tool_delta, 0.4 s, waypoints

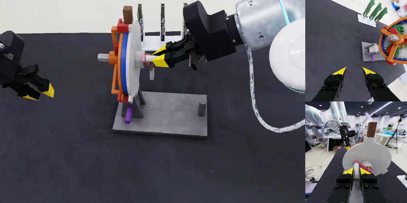R 1 443 513, -87 49 10, 11 0 99, 14. L -277 515 482, 42 89 20, 91 -40 -15, 39. Camera 686, -2 75 66, 100 3 0

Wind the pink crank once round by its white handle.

R470484516501499500486 L500500500500500500501
